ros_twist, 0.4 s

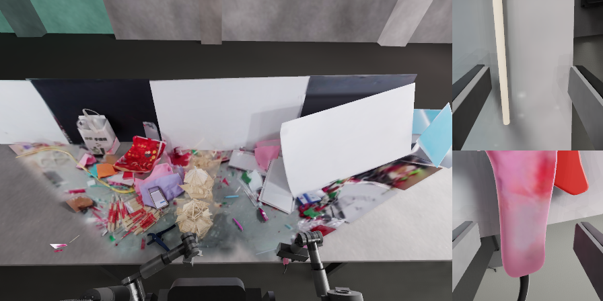R 342 -405 31, 0 1 -100, -23 -97 -1, 53. L 365 132 20, 0 0 -100, -99 12 0, 44. Camera -44 -30 1373, 67 -2 -74, -2 -100 2

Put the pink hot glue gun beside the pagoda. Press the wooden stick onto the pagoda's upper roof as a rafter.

right_twist: {linear: {x: 0.001, y: -0.002, z: -0.013}, angular: {x: 0.00, y: -0.01, z: 0.00}}
right_gripper: {position: 0.052}
left_twist: {linear: {x: 0.002, y: -0.003, z: -0.008}, angular: {x: 0.00, y: 0.00, z: 0.00}}
left_gripper: {position: 0.044}
